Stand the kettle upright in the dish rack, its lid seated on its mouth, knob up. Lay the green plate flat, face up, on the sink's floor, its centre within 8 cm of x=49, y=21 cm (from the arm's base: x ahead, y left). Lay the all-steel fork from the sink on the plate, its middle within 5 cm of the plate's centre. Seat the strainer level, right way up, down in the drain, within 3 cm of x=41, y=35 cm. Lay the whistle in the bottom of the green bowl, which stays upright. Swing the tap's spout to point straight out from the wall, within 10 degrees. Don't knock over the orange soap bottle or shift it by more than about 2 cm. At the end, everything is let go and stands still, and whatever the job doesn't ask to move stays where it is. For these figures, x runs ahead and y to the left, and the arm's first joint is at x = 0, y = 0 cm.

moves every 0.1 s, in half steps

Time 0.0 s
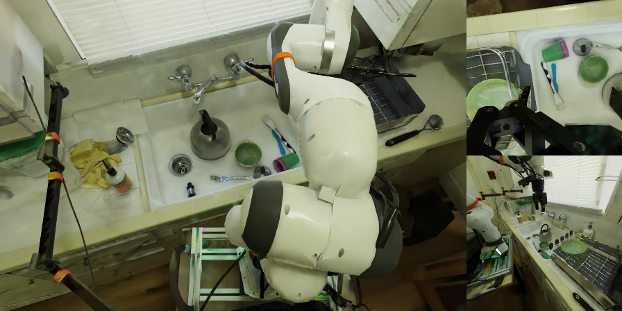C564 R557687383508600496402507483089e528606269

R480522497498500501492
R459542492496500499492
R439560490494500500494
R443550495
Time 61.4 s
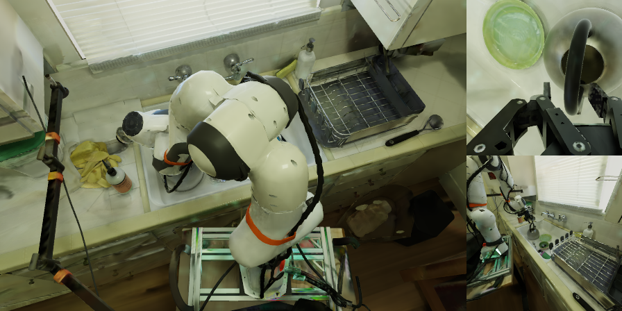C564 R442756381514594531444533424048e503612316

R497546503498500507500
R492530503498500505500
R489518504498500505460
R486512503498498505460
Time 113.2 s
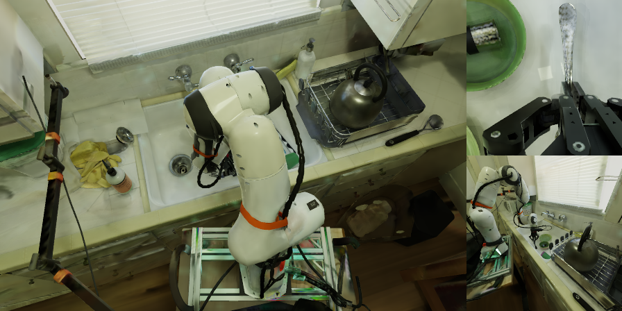C564 R500798371541589481503478402009e498633343

R498504505
R498504505
R498502505
hold
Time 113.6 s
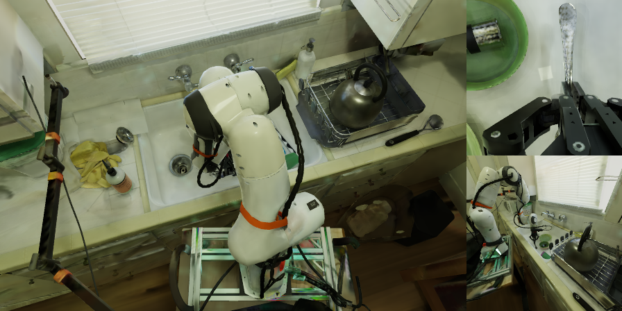C564 R500799371541589481503478402009e498633343

hold
hold
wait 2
R477474530508486499491
R454450561515472501491
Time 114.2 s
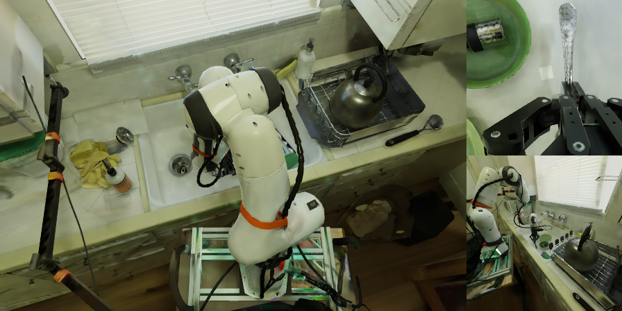C564 R499798373541589483504479402009e497633343

R440442581522462501491
R438438586523460498491
R447444581523462498491
R454462583523466498491
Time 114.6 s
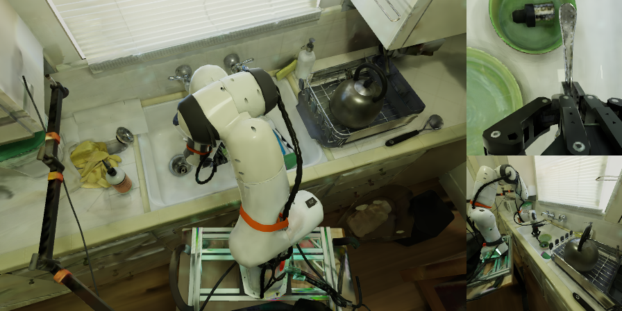C564 R488792385541591499522489403009e495631340

R459478585523468498491
R456492590523470500491
R469498567519478499491
R470510570515476501491
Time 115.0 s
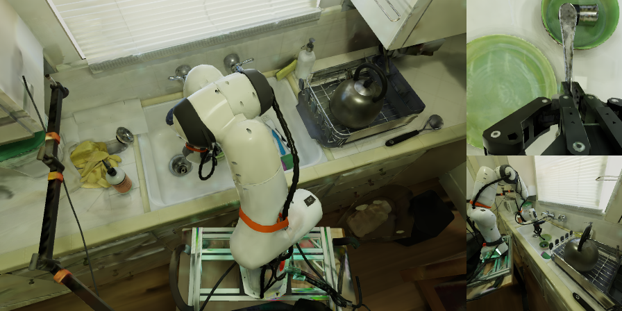C564 R483790396540591512535497406009e493631339

R469516577514474503491
R467518591515470505491
R476516575512476504491
R480528563510478503491
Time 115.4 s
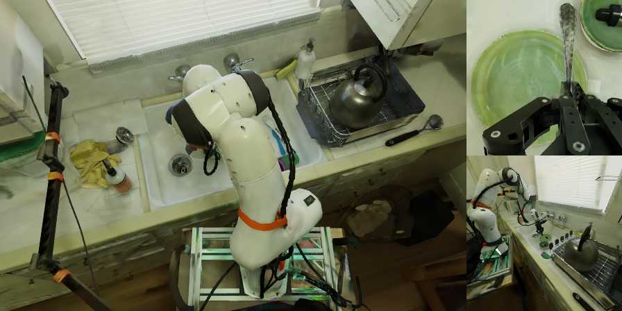C564 R479792406535591520544503410009e491635342

R482538551509480501491
R485542546507480502491
R487534535506484500491
R490532525506488500491
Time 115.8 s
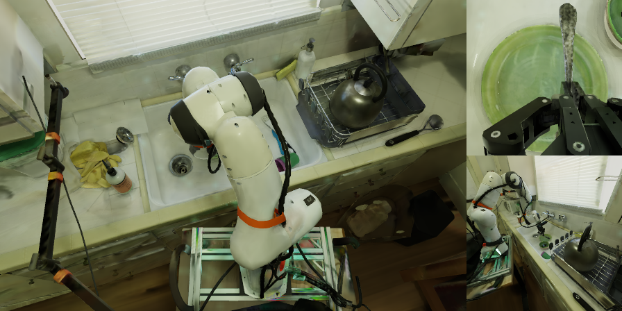C564 R477797411533592524549505413009e489640345

R492528518506492498491
R494526513506494498491
R493524511506494500491
R495522510506496500491
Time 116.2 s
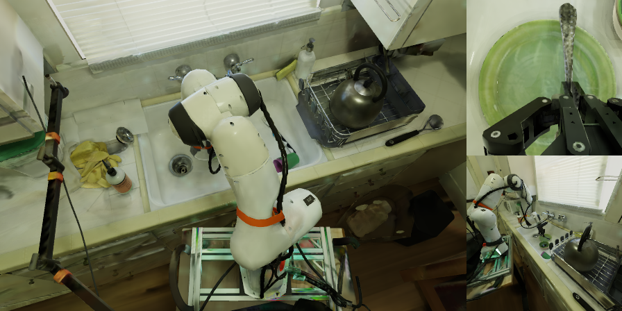C564 R477801411533591524551505414009e487644346

R495518510506496500491
R498516511506496500491
R495516510506496500491
R495512510506496500491
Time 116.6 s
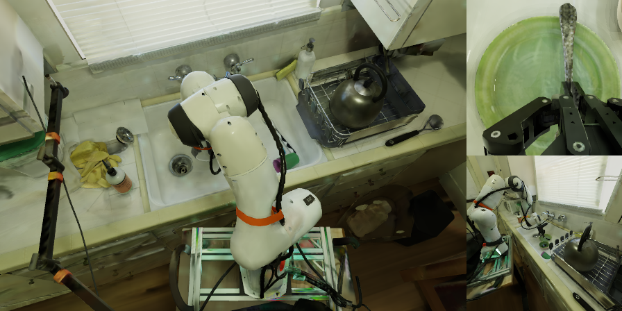C564 R477804411533591524551505414009e486646347

R495506510506496500491
R495502510506496500491
R497498510506496500491
R496498508506498500491
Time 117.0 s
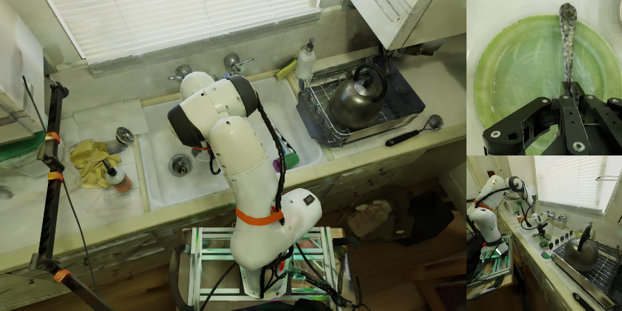C564 R477805412532591524551505414009e486647347

R496498508506498500491
R498498505
hold
hold
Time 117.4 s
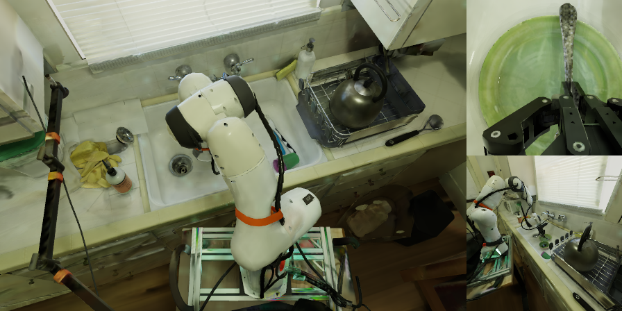C564 R476804413532591527552507415009e485647347

hold
hold
hold
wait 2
R500500500498500501516
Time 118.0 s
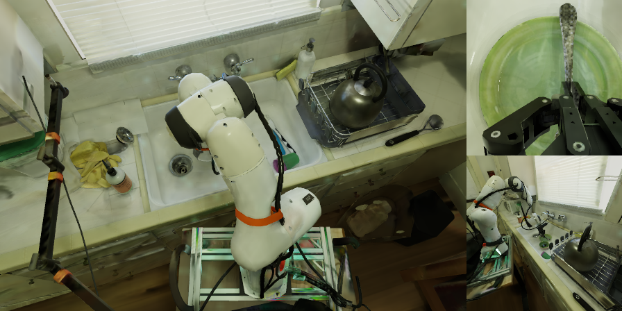C564 R476804413532591527552507415009e485647347

R500500500498500501516
R500500500498500501516
R499502498498500501508
hold
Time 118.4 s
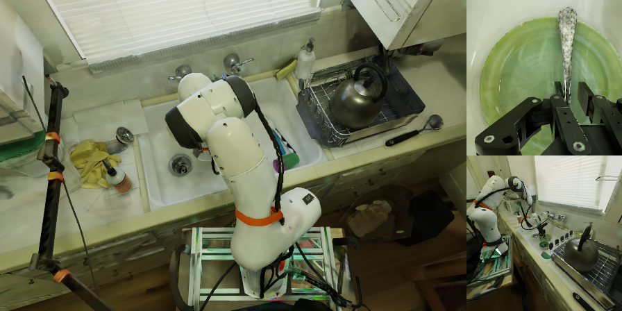C564 R476804413532591527552507415025e485647347

hold
hold
hold
hold
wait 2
